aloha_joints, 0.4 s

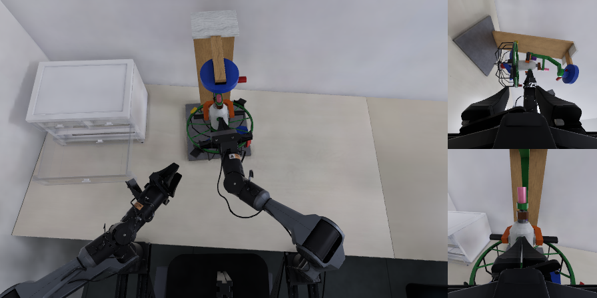R joints 46 98 -69 74 -39 -62, 402 13 302, 96 25 -16, 25 -97 0, 0. L joints -48 42 -21 -63 -15 -38, 231 141 290, 84 -51 -16, 22 5 97, 50. Camera -6 -3 1088, 37 0 -93, 6 -100 2
[-0.842, 0.732, -0.362, -1.108, -0.266, -0.661, 0.51, 0.805, 1.715, -1.200, 1.292, -0.689, -1.077, 0.00]

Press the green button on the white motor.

[-0.840, 0.743, -0.353, -1.084, -0.230, -0.694, 0.50, 0.845, 1.695, -1.179, 1.326, -0.732, -1.092, 0.00]
